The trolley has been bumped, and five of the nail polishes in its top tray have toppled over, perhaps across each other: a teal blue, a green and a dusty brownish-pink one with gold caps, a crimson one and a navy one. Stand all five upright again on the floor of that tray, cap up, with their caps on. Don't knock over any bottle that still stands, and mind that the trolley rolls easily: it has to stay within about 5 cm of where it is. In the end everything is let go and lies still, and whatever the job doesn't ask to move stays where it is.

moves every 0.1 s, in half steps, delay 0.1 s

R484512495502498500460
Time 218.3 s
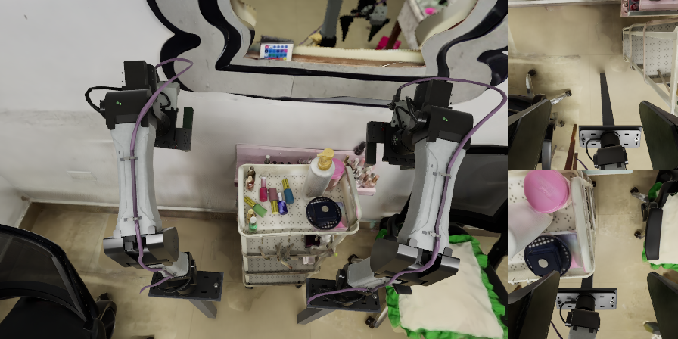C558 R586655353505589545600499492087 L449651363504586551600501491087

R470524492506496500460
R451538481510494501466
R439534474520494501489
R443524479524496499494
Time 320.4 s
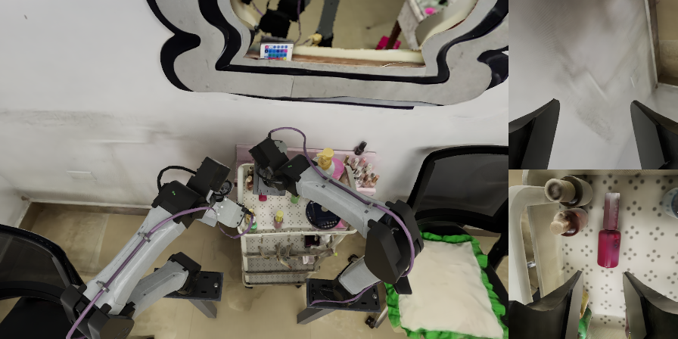C558 R511697356484586549599516504039 L465681346502585553458549423070

R513508513505510490500
R513510513505510490500
R513510511505510490500
R513508511504508492500
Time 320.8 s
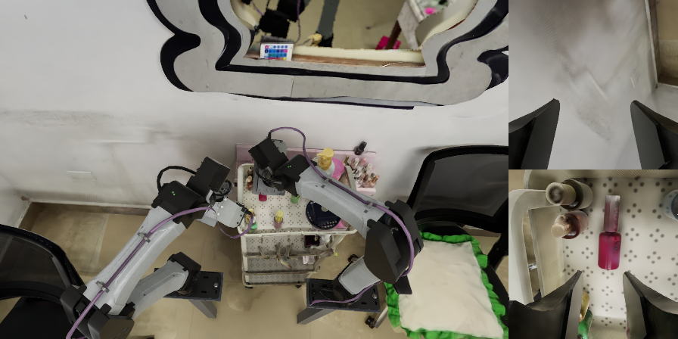C558 R511698357486585550599515503039 L465681346502585553459549423070

R510504507502506494500
R508502504502504496500
R504504502
hold
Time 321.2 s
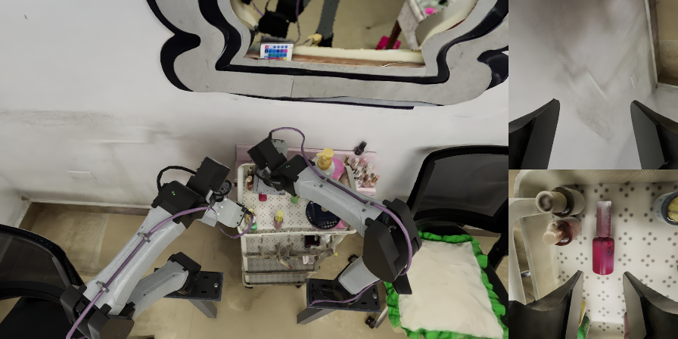C558 R512698358489585552599512500039 L465681346502585553459549423070

hold
hold
hold
R496506498498500494500
R494512500499500486500
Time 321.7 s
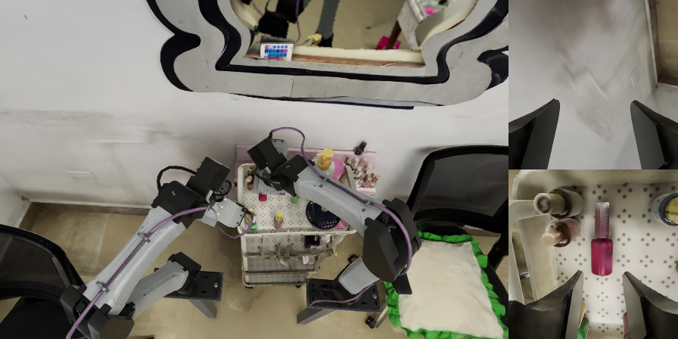C558 R512699358490585552599512500039 L465681346502585553459549423070

R494526504499500484500
R500534502499500486500
R508536502499502488500
R508524502500502492500
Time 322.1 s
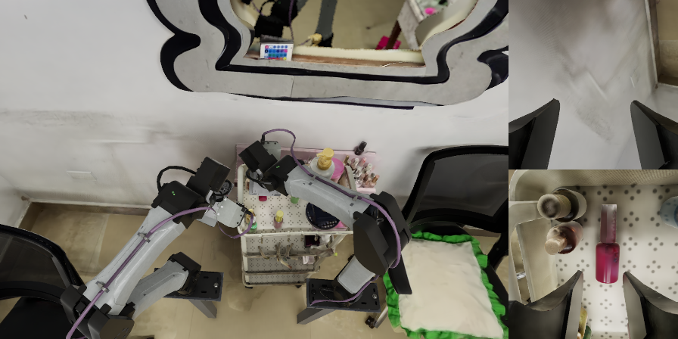C558 R510703359495585552600506501039 L465681346502585553459549423070

R508526500
R508528498
R508534498
R510536497
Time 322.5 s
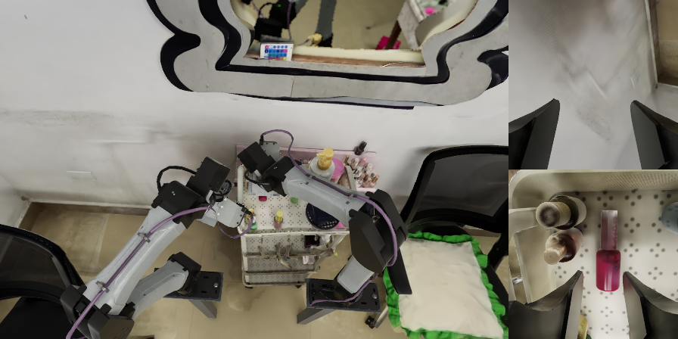C558 R510704360495585553600505500039 L465681346502585553459549423070

R510532497
R510530495
R510530497
R512530495
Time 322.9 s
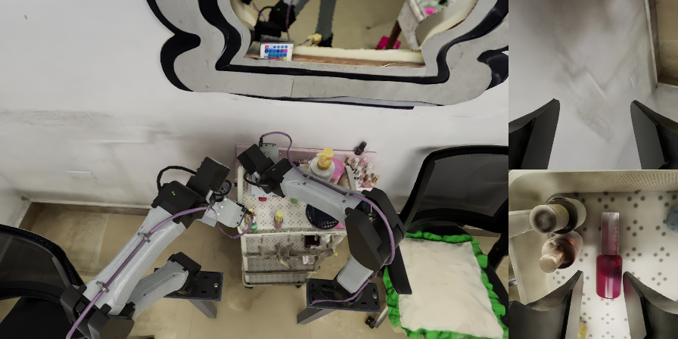C558 R509707360495585553600505500039 L465681346502585553459549423070

R512526495
R512520495
R512516495
R512516493
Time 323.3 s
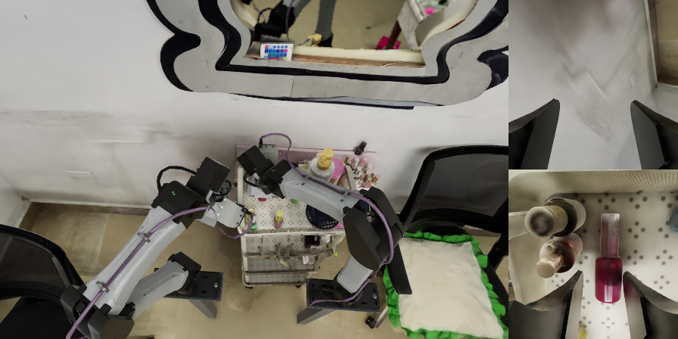C558 R509708360495585553600505500039 L465681346502585552458548423070

R514518493
R512516495
R510510497
R504504500
R504502498
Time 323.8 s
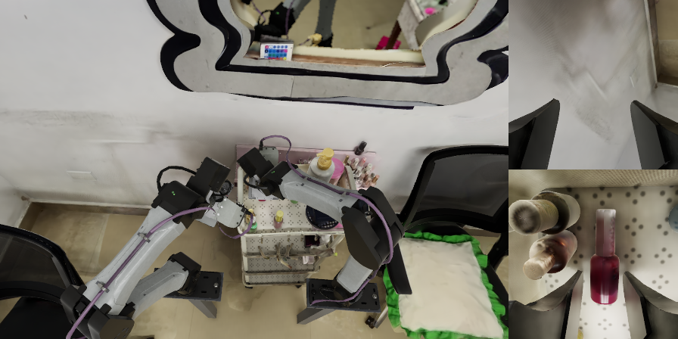C558 R510710360497585552600504500039 L465681346502585552458548423070

hold
hold
hold
hold
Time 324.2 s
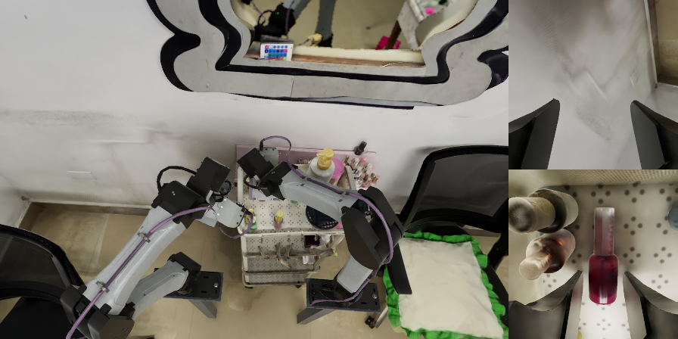C558 R511710359497586552600503500039 L465681346502585552458548423070

R500498502500500500474
R500498502500500500474
R500496500500500500485
R500498500500500500490
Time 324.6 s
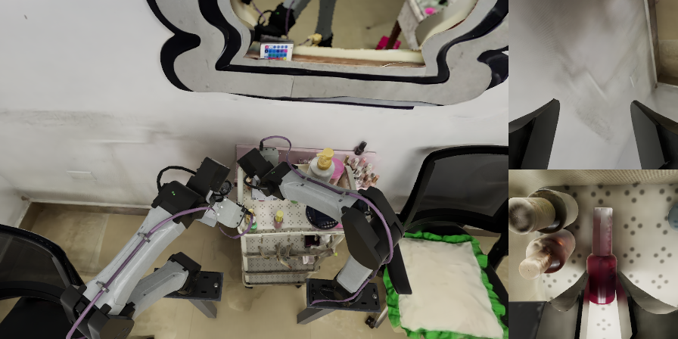C558 R511710359497585552600503500025 L465681346502585552458548423070

R500498500500500500490
R500498500500500500490
R504484500502498502490
R506470500
R518458497512496509490
R530444496519494513490
R543430491531490518490
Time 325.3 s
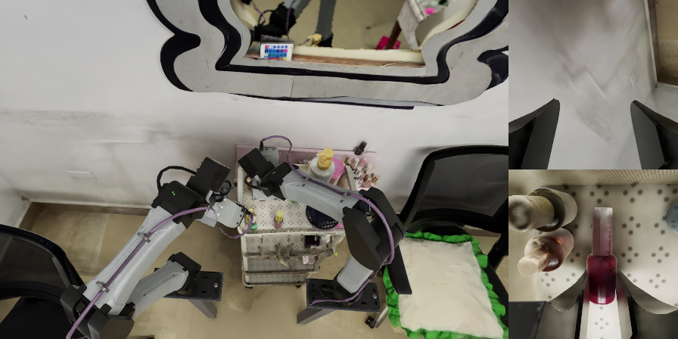C558 R513709358496585553600503502025 L465681346502585552458548423070

R540420494541488520490
R530416496551490513490 L506500502494496496464
R522412497556492507490 L514498503488494491464
R518412499560496500490 L526496506479490483478
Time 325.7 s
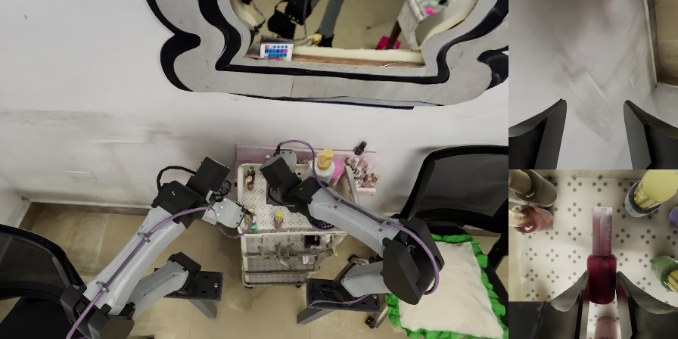C558 R522700355490573568599508507025 L465681346502586551460548422035

R514414493560496494490 L538490508473488476500
R525418489562500494490 L548490507466486470500
R535422486564504496490 L552490501460484466500
R539428486560506500490 L556490499458484463500
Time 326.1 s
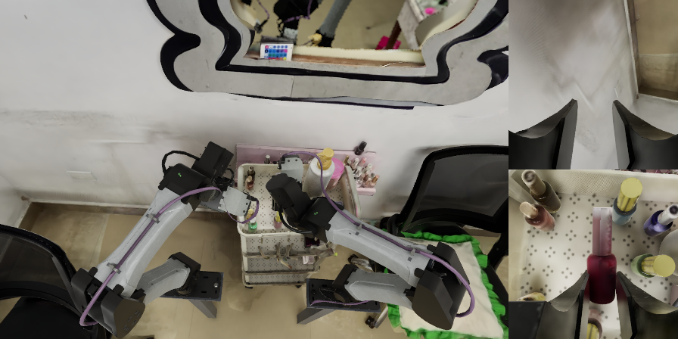C558 R525692350490553584599499513025 L470680349508592539470539413034

R535428486556506503490 L558490493456482461500
R527430492544506505490 L563492492454482461500
R520434493536506506490 L565492490452482461500
R510448499524504505490 L567492490452482461500
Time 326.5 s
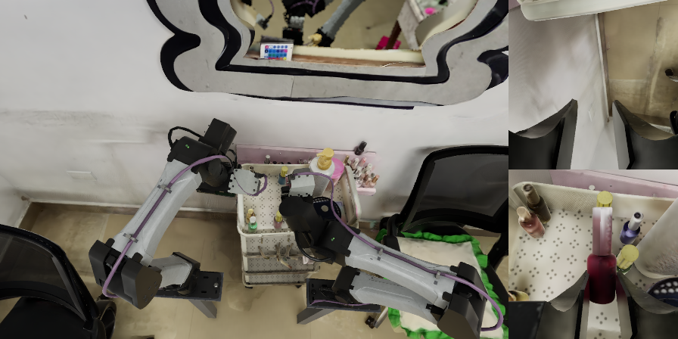C558 R531685347491534594599495512025 L478677351522595522485525405034

R504466500516502507490 L569490490452482461500
R500476502510502507490 L571490488452482461500
R498480500508500506490 L573490490450482461500
R496480500508500508490 L575490490450482461500
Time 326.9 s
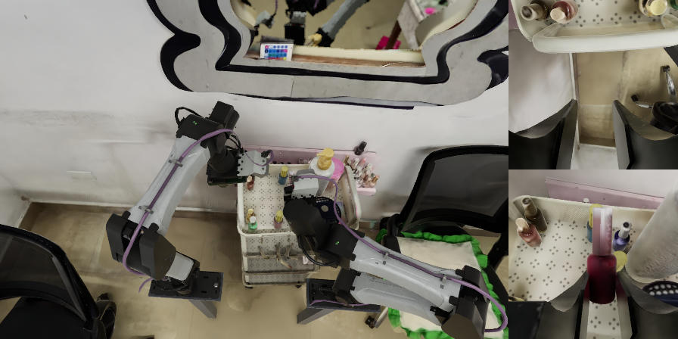C558 R532683347493531595599493510025 L487676352536593506496508400034

R494480500508500508490 L575488490448480461500
R494484500506500508490 L577486491448480459500
R496490500504500506490 L577484491448480459500
R498494500 L579482493448482459500
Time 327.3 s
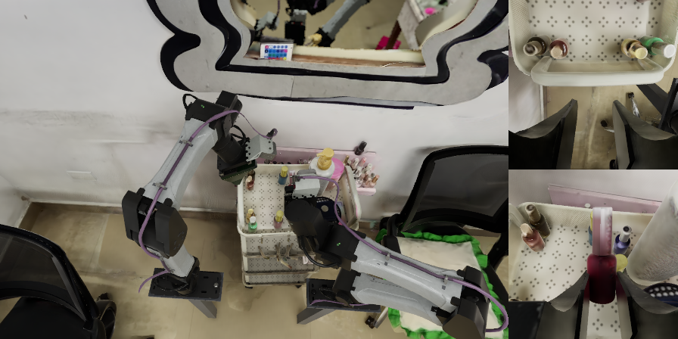C558 R531680347492528596599496510025 L496675354552585492506487401034

L580480495448482457500
L580480497448482457500
L578478497446482457500
L578474501446482457500
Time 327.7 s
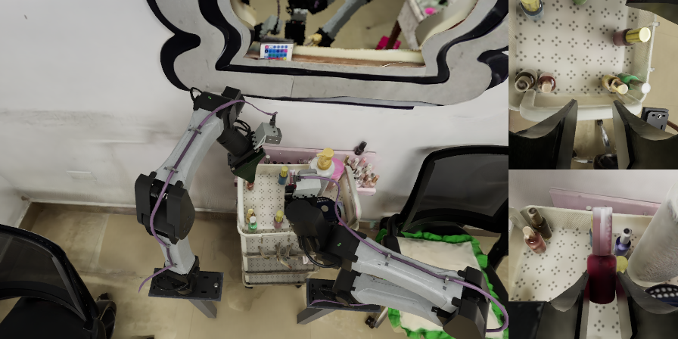C558 R531680347492527596599496510025 L506674355567572481510466407034

L578472505448482457500
L560476504460488466500
L558476507466488468500
L555476511470488468500
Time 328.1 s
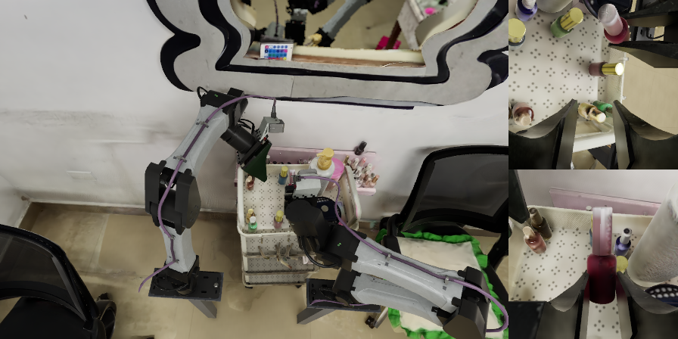C558 R531680347492527596599496510025 L513673354577558473511446416034

L555478515470490468500
L545484513475494474500
L541490510477494477500
L539490510479494479500
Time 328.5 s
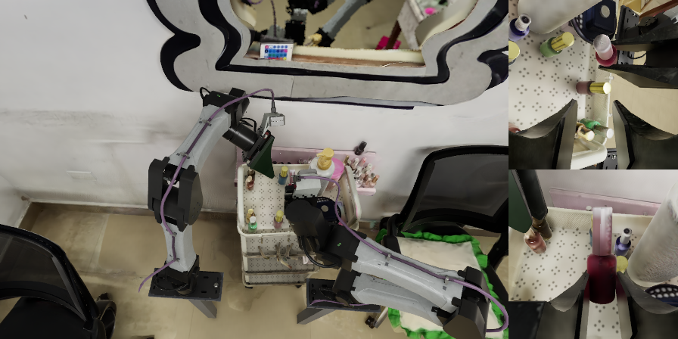C558 R531680347492527596599496510025 L518671356583548472510437423034

L540490508479494479500
L538494506479496479500
L530498504483498483500
L532498502483498483500
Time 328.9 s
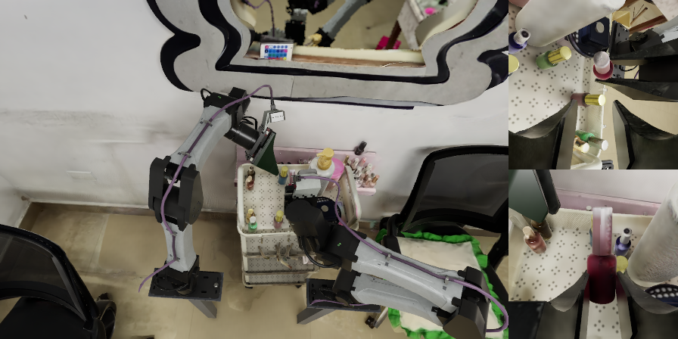C558 R531680347492527596599496510025 L520669357587541473509433427034

L534500500481498483500
L530500498483500485500
L526494498489502485500
L522492497493502488500
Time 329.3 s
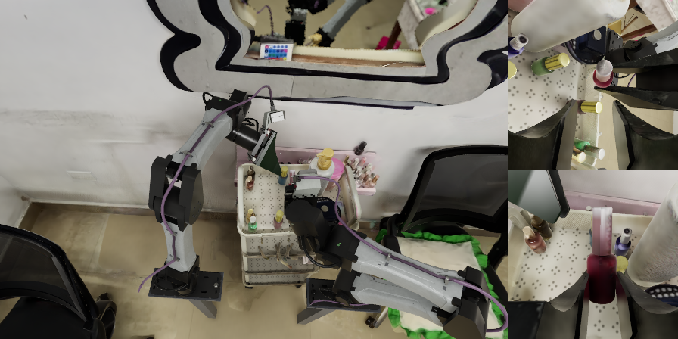C558 R531680347492527596599496510025 L522670358589537473509429430034

L518494497493504490500
L516496495493504490500
L516494495495504490500
L514496497494504492500
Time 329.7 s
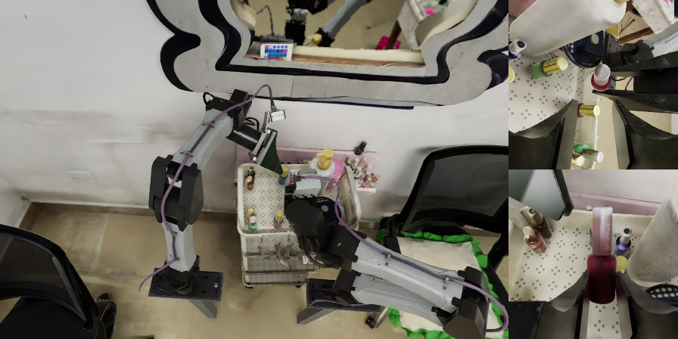C558 R531680347492527596599496510025 L523669357590535472507428431034

L510502499496502494500
L506506502
L502506502
L500506502
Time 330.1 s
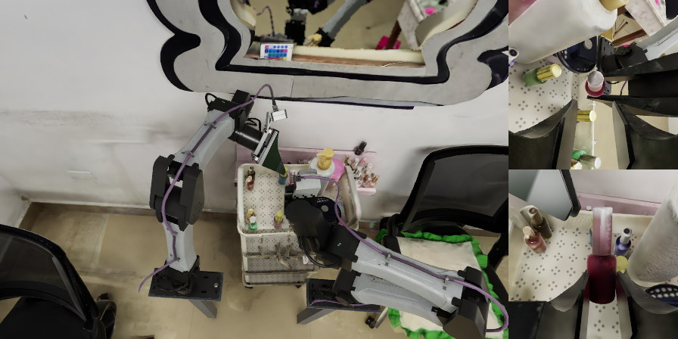C558 R531680347492527596599496510025 L525669357590531471504427432034

L500504500
hold
hold
hold
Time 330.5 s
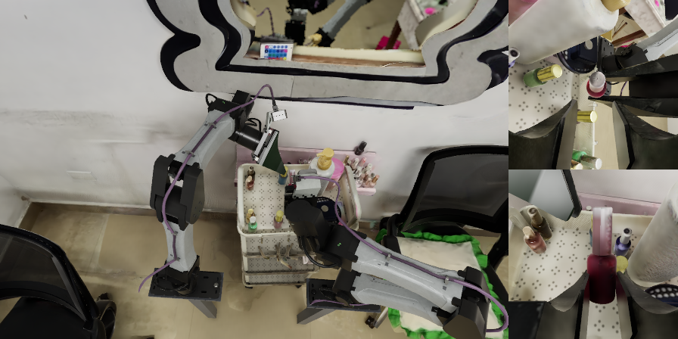C558 R531680347492527596599496510025 L525669357590531471504426432034

L512504495
L523506489502500502500
L523504489
L522494493508500502500
L516488499512498501500
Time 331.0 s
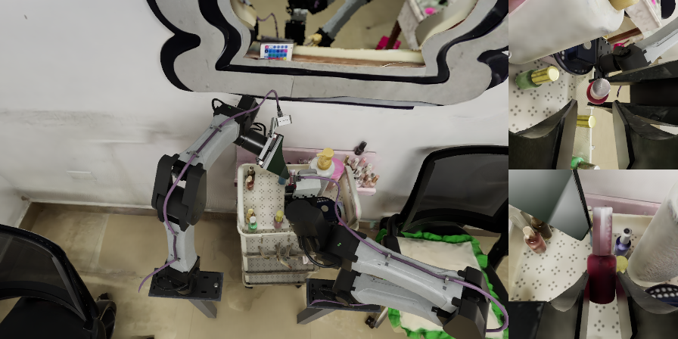C558 R531680347492527596599497510025 L528672355590531468504424436034

L514490499512498501500
L512490497512496501500
L508486498514496501500
L508482498514496501500
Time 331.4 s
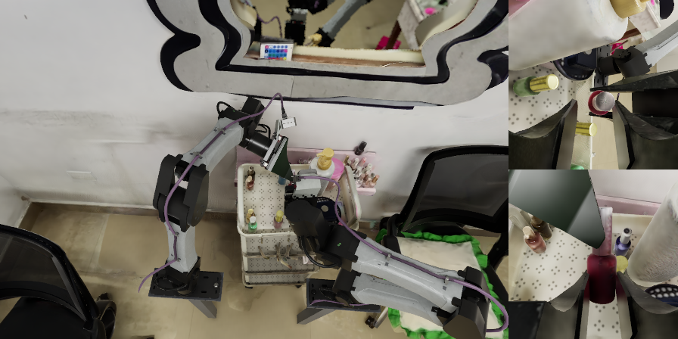C558 R531680347492527596599496510025 L531674354589531467503423437034

L510480499516496501500
L506480498516496501500
L502480500514496501500
L498478502514496501500
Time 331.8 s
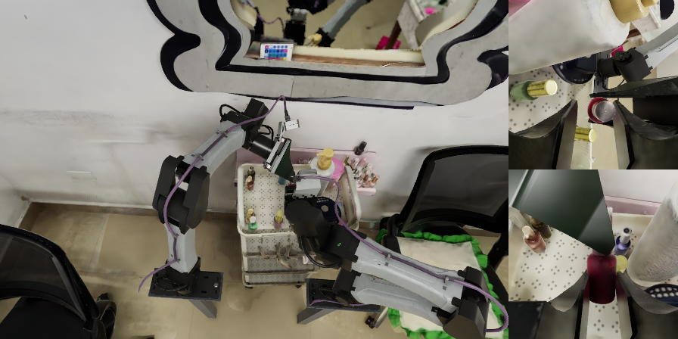C558 R531680347492528596599496510025 L533675354589531467503423437034

L496478504514496501500
L496480502514496501500
L496480502514496501500
L496480502514498501500
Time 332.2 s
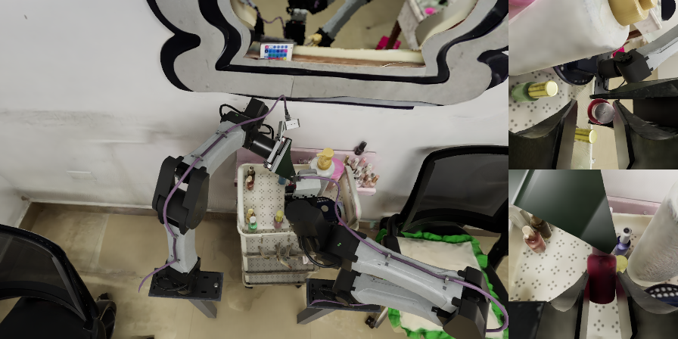C558 R531680347492528596599496510025 L533673354590532469504424435034

L498488502510498501500
hold
hold
hold
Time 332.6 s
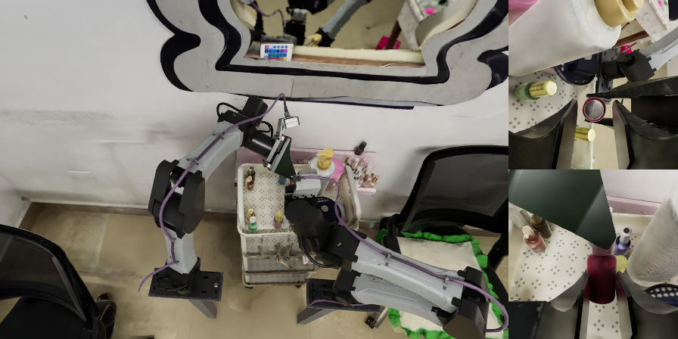C558 R531680347492528596599496510025 L533672354590533471505427432034

hold
hold
L500498500500502500472
L500498500500502500472
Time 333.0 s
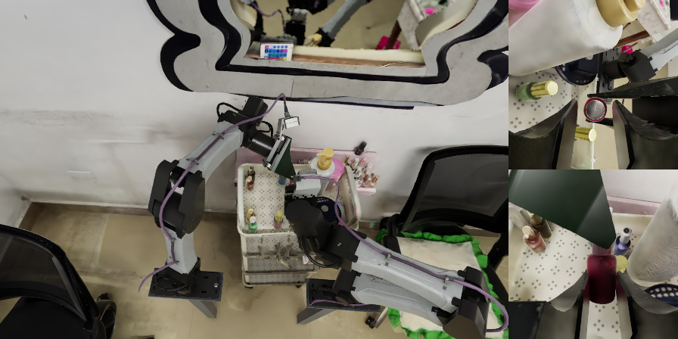C558 R531680347492528596599496510025 L533672354590533471505427432022

L500498500498500500485
L500498500500500500491
L500498500500500500491
L500498500500500500491
R500500500500498500527
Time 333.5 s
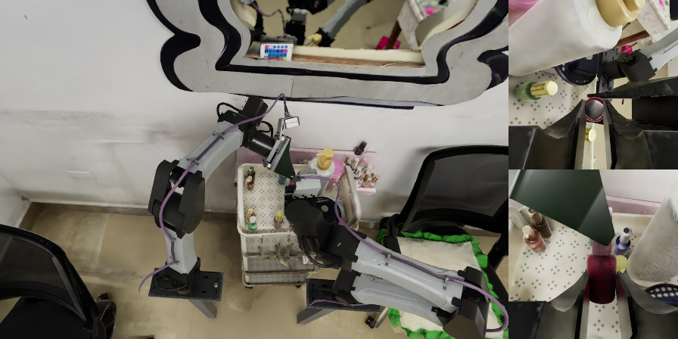C558 R531680347492528596599496510025 L533672354590533471505427432016

R500500500500498500527
R500500500500500500520
hold
hold
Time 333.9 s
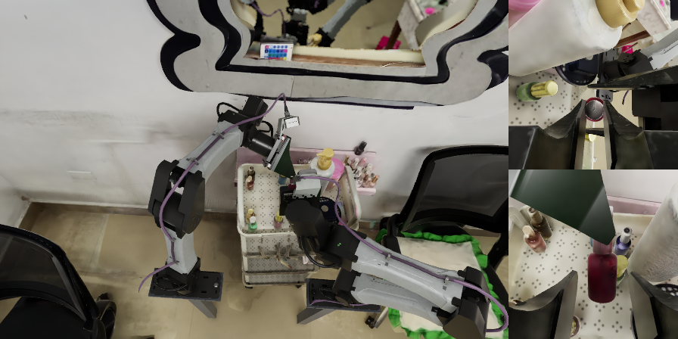C558 R531680347492528596599496510050 L533672354590534472505427432016

hold
R502492492500498500500
R503484484
R509470479496492504500
R515458479494488508500
R521448485487480511500 L498504500506502500490
R521450489483474513500 L498510500512502501490
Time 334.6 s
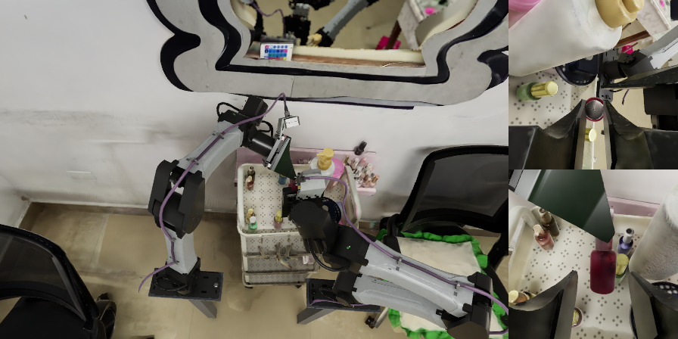C558 R532673344484527595599502516050 L533672354590534472505428431016

R511472485482474503500 L496518500526502502490
R494494472481470491500 L492526498538502504490
R482534465485478479500 L488534495548502505490
R484560469490490471500 L488538501556502505490
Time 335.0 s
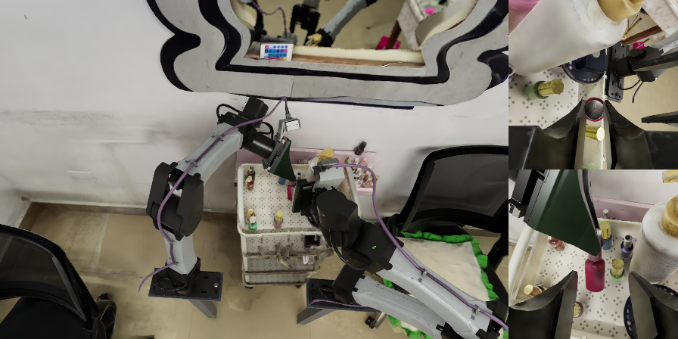C558 R534668343475531591597508524050 L532674353589539475505437423016

R485558479492494471500 L488542507558502505490
R498554494490502471500 L489546513560502506490
R512536505493508480500 L489546515558502505490
R516522505497508486500 L489544517558502503490
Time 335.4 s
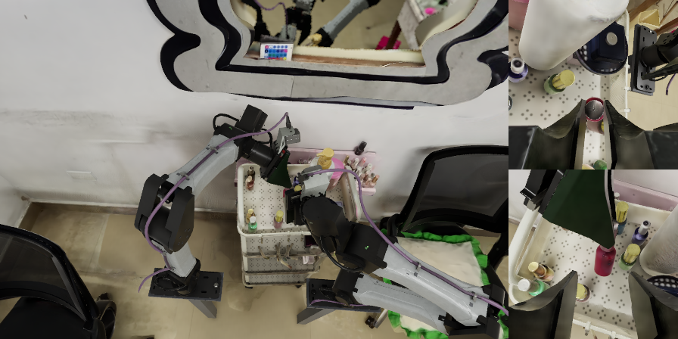C558 R529674339472539588595499531050 L530680351587547483505458409016

R516508505500508492500 L491540517554502503490
R516506505500508494500 L491538519552502503490
R514506503500506494500 L495536520548500503490
R514506503500506494500 L495534520546500501490
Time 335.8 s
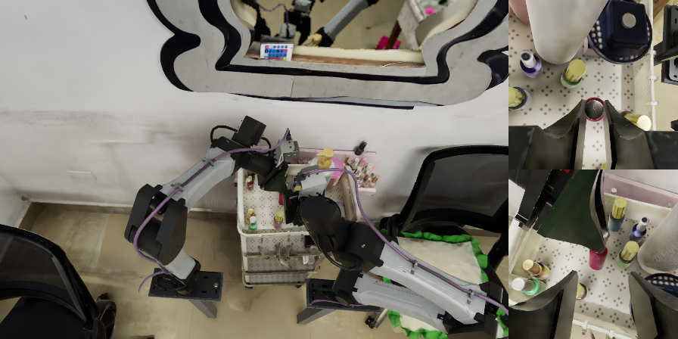C558 R530675340473539588595498530050 L528686351585552492503478402016

R512506503500506494500 L495534520540500500490
R510506503500504496500 L497532522536498500490
R506504502 L499524520530498500490
R502504500 L501522518522498499490
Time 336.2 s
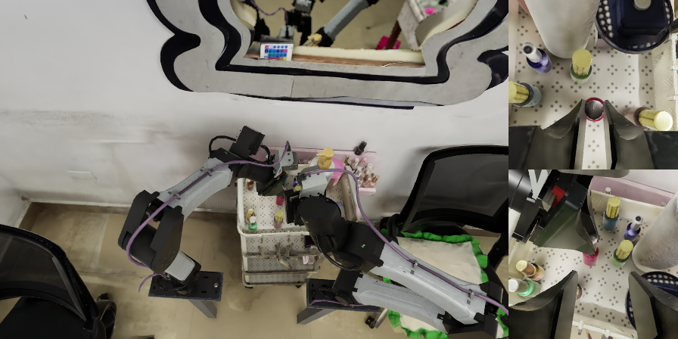C558 R531675340476539589596496528050 L527691351584554498503491400016

R500504500 L501518516518498497490
L499520514516498497490
L499522512512498499490
L499520512512498499490
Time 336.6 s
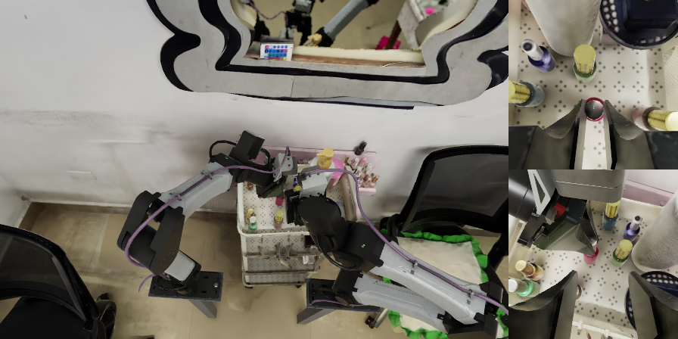C558 R531675340476539589596496528050 L527694352584554499502495400016

L501518512512498499490
L499518510510498499490
L499514510508498498490
L499512510508498498490
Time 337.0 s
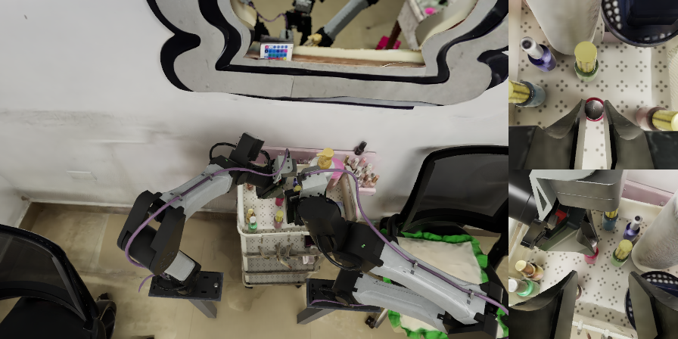C558 R531675340476539589596496528050 L527695352585553500502497400016

L500512508506498498490
L500512508506498498490
L498512508506498500490
L498508506
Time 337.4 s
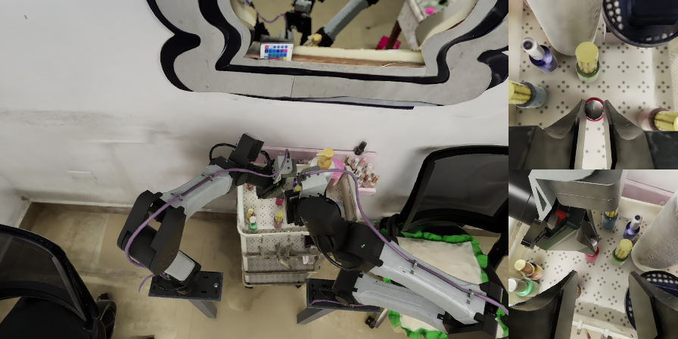C558 R531675340476539589596496528050 L527695352585553501502498400016

L500506506
L498506504
L498504500
L496504498
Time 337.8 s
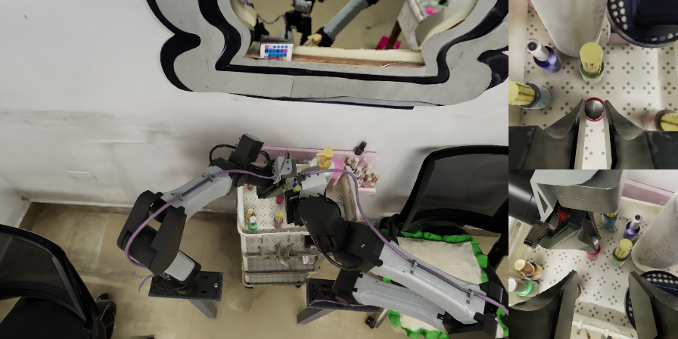C558 R531675340476539589596496528050 L527695353585552503503501400016

L496504498
L496504498
L496504498
L496504498
L496504498
L498504498
L498504498
L498504498
L498504498
L498504498
L498504498
L498504498
L498504498
L498504498
L498504498498500500523
L498504498498500500523
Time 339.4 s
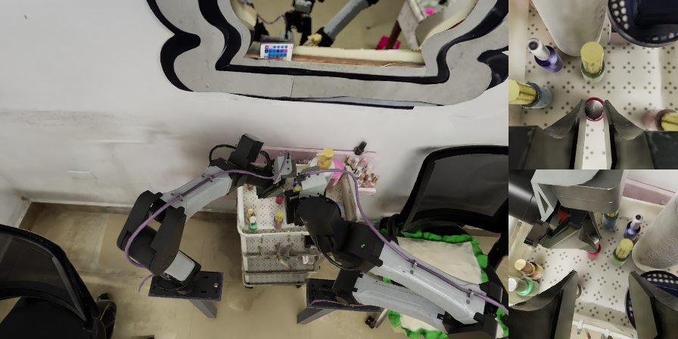C558 R531675340476540589596496528050 L527696353585553503503501400020

L498502498498500500518
L504494500
L506492502
L506492502
